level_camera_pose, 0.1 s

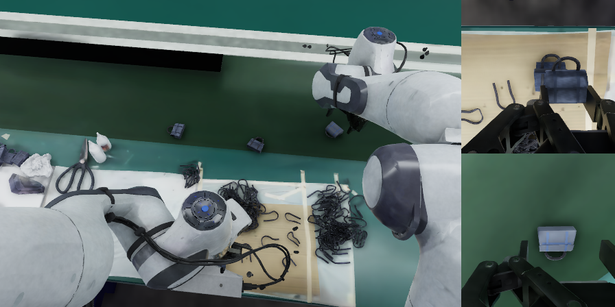R 323 919 586, 1 100 -1, 65 -1 -76, 75. L -45 883 185, 0 100 -1, -99 0 11, 41. Camera 966, 0 89 47, 100 0 0
R581730397501600499565499424075 L489721296500600499401500511041

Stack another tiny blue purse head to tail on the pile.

R581730397501600499565499424076 L491722298500600500401500510001
